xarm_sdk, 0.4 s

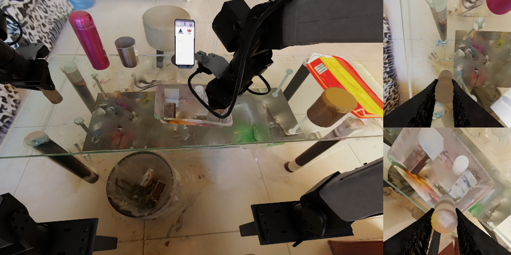R 293 -121 93, 21 19 -96, 65 -76 -1, 39. L 409 379 55, 29 0 -96, 0 -100 0, 27. Camera -23 -9 458, 54 -8 -84, -8 -100 4
right.set_servo_cartesian([292.6, -120.9, 93.1, -179.5, -16.2, 40.6])
right.set_gripper_position(354)
left.set_servo_cartesian([409.3, 379.4, 55.1, -179.8, -16.8, -0.1])
left.set_gripper_position(243)

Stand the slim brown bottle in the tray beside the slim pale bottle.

right.set_servo_cartesian([292.7, -120.8, 92.8, -179.5, -16.3, 40.5])
right.set_gripper_position(485)
left.set_servo_cartesian([407.6, 379.3, 59.1, -179.9, -16.3, -0.1])
left.set_gripper_position(169)
